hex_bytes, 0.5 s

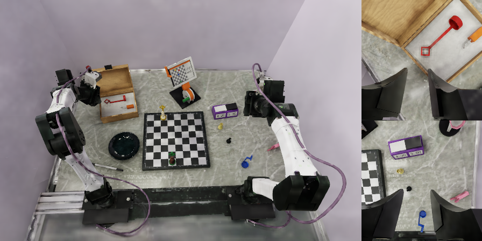R 323 728 498, 0 72 69, 100 1 -1, 52. L -407 834 630, 31 70 64, 86 8 -50, 38. Camera 953, 2 86 52, 100 -2 0

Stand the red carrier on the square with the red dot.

8008008008008008006427F38048048017FB7FF8C5
